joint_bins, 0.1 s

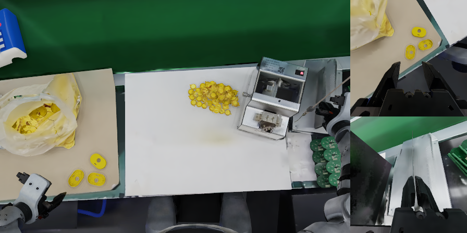R joints -39 -61 39 53 80 21 22, 358 -357 42, 75 7 -66, -12 -97 -23, 3. L joints 55 68 47 1 -33 17 -62, 118 375 93, 40 -23 -89, -49 -87 1, 45. Camera 160 10 851, 20 6 -98, 1 -100 -6

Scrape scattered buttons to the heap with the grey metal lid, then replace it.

127 128 128 129 128 129 129 68 128 128 128 128 128 128 128 142
